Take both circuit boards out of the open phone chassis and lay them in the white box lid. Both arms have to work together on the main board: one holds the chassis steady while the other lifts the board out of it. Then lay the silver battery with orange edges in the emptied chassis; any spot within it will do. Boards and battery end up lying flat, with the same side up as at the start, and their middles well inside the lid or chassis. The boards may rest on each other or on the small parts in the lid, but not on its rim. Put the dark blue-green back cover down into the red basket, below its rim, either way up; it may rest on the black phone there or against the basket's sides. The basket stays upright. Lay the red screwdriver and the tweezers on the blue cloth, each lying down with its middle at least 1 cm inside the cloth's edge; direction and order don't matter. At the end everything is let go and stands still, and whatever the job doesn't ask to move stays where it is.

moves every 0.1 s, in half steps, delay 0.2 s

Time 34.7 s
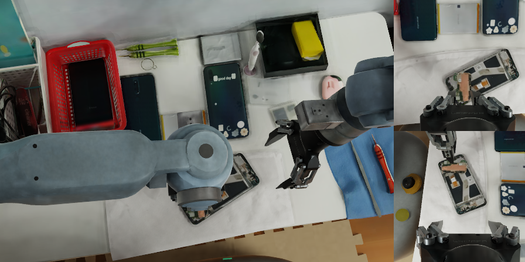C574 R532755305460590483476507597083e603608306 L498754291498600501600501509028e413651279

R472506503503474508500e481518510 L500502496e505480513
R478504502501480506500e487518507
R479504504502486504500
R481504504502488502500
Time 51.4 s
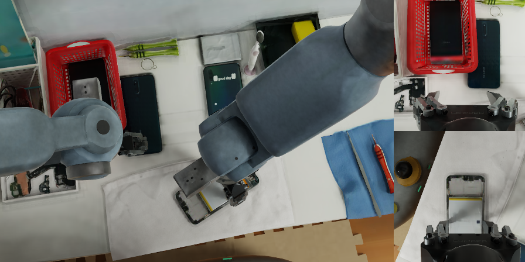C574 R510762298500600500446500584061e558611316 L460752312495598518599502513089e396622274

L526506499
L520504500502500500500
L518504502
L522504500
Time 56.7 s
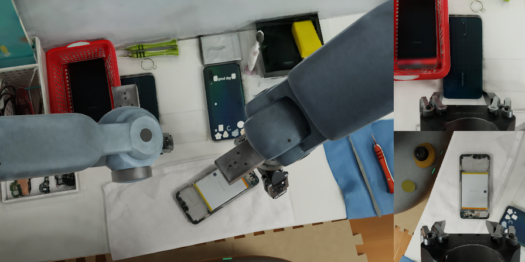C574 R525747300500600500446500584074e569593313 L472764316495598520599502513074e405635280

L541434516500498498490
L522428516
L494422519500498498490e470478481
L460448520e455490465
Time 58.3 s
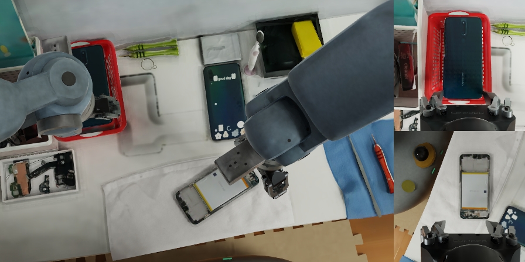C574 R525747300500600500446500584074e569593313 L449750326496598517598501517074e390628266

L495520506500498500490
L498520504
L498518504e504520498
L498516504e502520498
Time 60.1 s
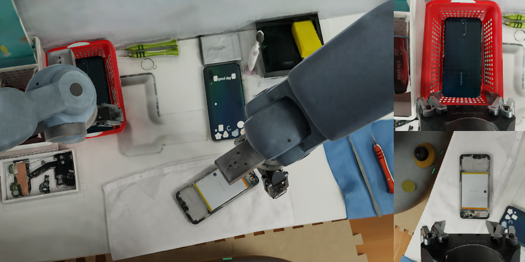C574 R525747300500600500446500584074e569593313 L448759326496599516598501519083e392634267

hold
L502470496
L503440490
L507414489
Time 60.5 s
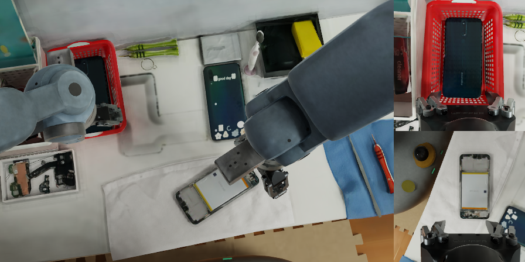C574 R525747300500600500446500584074e569593313 L447758325495599515598502519083e391633266

L510406479
L513422467e472480463
L514440459e474492461
L516458445
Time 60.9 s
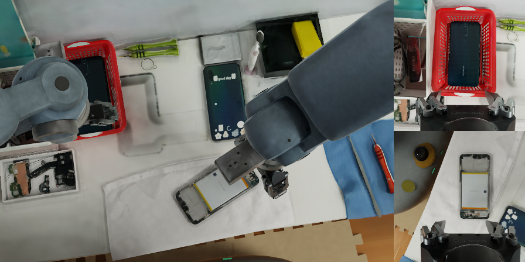C574 R525747300500600500446500584074e569593313 L448741321495599516598502520083e386627261

L516464441
L511476467
L507490493
L502496502
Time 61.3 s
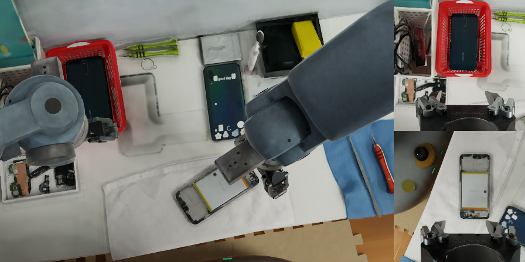C574 R525747300500600500446500584074e569593313 L450735311495599516598502519083e382626255

L500496502
L500496502
L500496502
hold
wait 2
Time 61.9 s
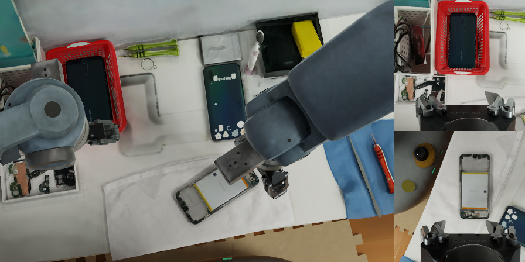C574 R525747300500600500446500584074e569593313 L450735311495599516598501519083e382625254

hold
hold
hold
hold
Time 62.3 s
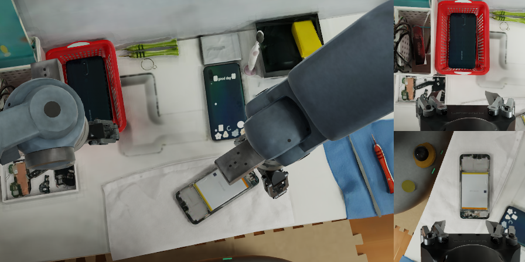C574 R525747300500600500446500584074e569593313 L450734311495599516598501519083e382625254

hold
hold
hold
hold
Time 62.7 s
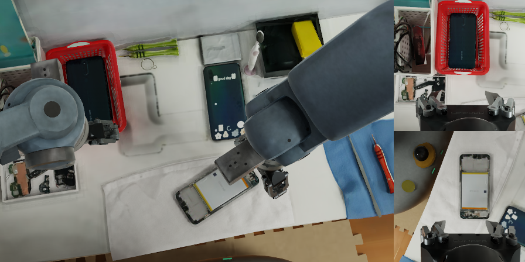C574 R525747300500600500446500584074e569593313 L450734311495599516598501519083e382625254

hold
hold
hold
hold
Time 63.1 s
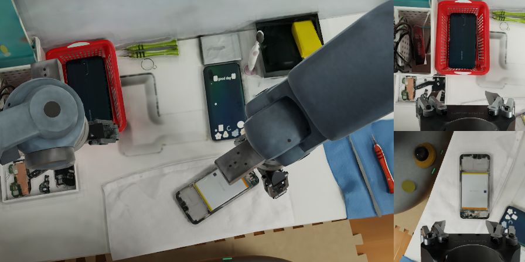C574 R525747300500600500446500584074e569593313 L450734311495599516598501519083e382625254

done
